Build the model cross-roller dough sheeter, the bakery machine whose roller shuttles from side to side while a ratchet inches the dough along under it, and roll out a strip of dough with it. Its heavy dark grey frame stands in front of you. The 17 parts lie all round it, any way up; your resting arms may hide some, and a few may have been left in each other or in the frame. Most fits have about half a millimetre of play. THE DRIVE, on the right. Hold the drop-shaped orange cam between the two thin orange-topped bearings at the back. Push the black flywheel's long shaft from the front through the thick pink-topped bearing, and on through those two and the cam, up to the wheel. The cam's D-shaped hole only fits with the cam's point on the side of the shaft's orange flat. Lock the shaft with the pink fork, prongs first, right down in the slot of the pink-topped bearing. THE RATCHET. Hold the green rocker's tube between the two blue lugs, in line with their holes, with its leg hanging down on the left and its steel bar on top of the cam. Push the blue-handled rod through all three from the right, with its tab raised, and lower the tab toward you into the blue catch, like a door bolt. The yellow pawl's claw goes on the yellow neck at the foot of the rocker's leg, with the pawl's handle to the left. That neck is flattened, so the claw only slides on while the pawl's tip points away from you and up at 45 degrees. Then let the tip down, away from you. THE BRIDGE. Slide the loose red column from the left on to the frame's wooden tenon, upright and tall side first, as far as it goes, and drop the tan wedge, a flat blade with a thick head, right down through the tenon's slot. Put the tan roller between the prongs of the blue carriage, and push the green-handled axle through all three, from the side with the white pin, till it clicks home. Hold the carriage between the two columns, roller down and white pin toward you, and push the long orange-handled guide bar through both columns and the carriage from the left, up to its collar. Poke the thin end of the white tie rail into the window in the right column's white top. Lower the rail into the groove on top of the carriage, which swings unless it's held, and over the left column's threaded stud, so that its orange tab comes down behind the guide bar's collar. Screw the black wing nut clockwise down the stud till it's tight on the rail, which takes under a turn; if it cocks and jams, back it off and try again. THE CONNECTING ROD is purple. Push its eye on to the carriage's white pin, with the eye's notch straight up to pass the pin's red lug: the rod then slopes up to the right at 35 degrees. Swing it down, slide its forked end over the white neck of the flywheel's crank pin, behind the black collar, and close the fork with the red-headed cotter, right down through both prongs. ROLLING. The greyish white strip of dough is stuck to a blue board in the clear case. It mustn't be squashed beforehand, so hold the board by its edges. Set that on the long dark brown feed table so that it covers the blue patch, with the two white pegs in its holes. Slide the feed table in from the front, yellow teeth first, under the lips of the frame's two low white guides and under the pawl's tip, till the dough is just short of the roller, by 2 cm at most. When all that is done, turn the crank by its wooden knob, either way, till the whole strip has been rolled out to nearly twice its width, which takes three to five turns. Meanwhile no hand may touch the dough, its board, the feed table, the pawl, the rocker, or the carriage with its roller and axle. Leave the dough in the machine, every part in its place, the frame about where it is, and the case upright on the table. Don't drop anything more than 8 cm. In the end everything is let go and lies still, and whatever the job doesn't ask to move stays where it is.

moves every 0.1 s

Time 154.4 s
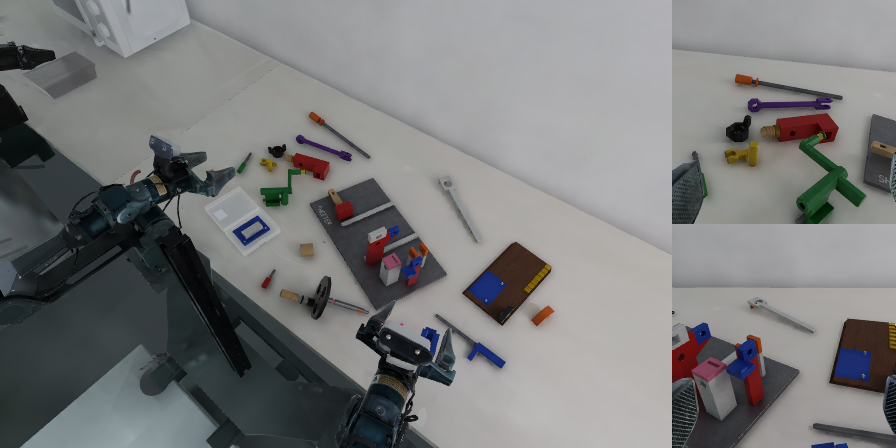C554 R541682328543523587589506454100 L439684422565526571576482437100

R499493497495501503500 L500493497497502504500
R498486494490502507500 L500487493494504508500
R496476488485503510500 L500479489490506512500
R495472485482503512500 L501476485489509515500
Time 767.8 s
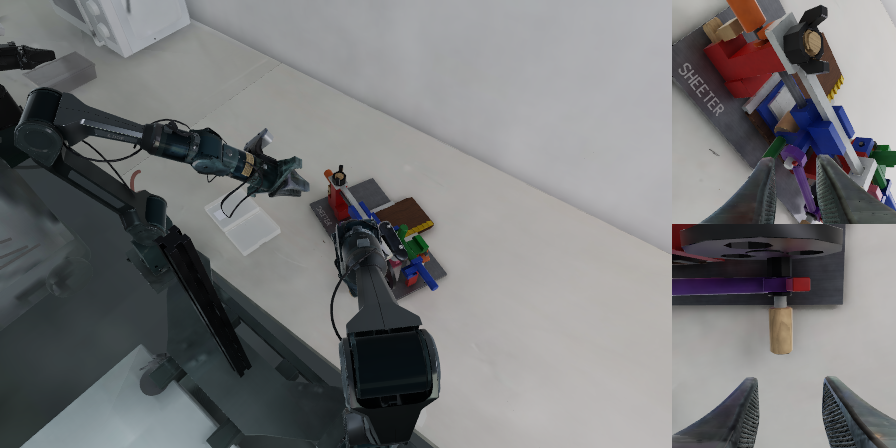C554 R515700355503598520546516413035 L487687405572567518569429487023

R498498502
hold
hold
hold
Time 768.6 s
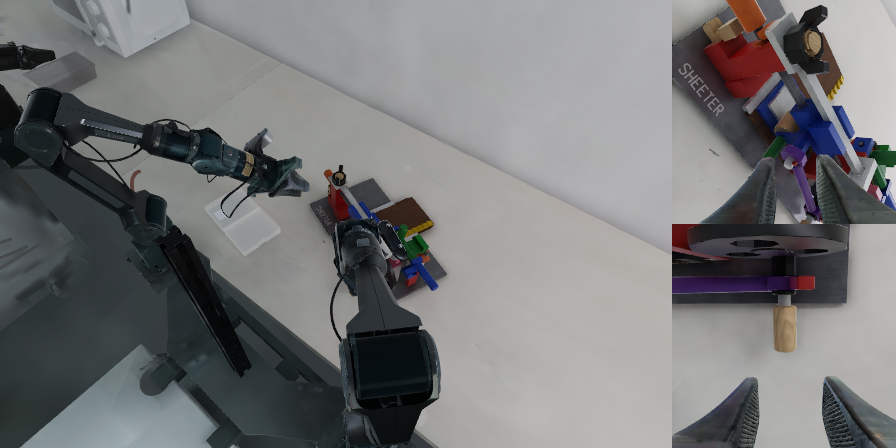C554 R515700355503598521546517413035 L487687405572567518569429487023

hold
hold
hold
hold
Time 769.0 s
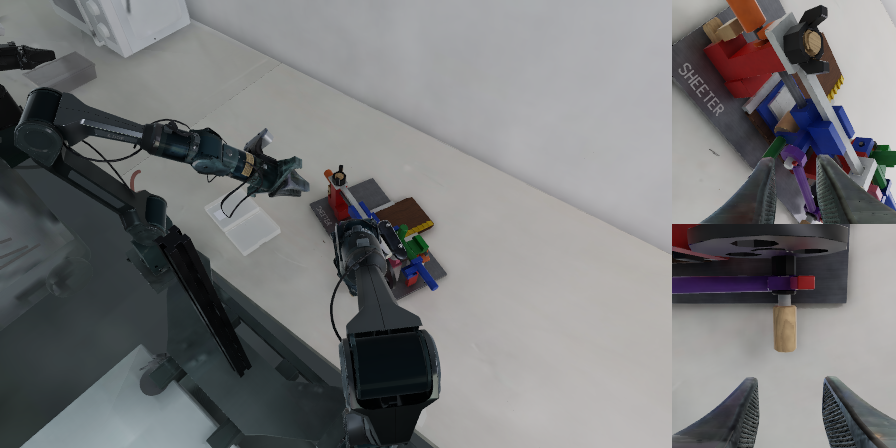C554 R515700355503598521546517413035 L487687405572567518569429487023

done
